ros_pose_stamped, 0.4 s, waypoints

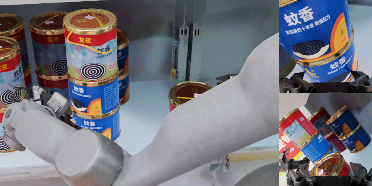R 363 -246 169, 87 47 -12, 30 -71 -64, 86. L 629 16 45, 20 -76 -61, -96 -2 -29, 97. Camera -104 727 819, 51 -67 -55, -80 -60 0
right_pose: {position: {x: 0.3632, y: -0.2458, z: 0.1692}, orientation: {x: -0.743, y: 0.077, z: -0.549, w: 0.374}}
right_gripper: {position: 0.0861}
left_pose: {position: {x: 0.6287, y: 0.0157, z: 0.0446}, orientation: {x: 0.596, y: -0.671, z: 0.393, w: 0.199}}
left_gripper: {position: 0.0966}

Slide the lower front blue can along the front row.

right_pose: {position: {x: 0.3632, y: -0.2457, z: 0.1692}, orientation: {x: -0.743, y: 0.077, z: -0.550, w: 0.375}}
right_gripper: {position: 0.0849}
left_pose: {position: {x: 0.5921, y: -0.0374, z: 0.0425}, orientation: {x: 0.560, y: -0.702, z: 0.383, w: 0.217}}
